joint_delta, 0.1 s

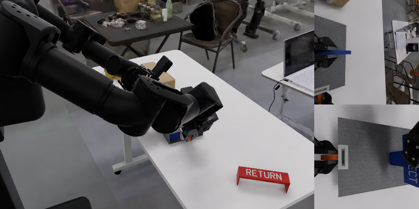R joints -61 -35 85 -70 -22 23 49, 503 -138 30, 3 41 -91, 100 -7 0, 12. L joints -48 23 -79 -94 83 10 69, 510 -6 118, 77 -4 -64, -5 -100 0, 9. Camera 39 -869 761, 34 75 -56, 91 -42 0

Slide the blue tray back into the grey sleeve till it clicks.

R500501500495500505498519 L501500499501506506498491
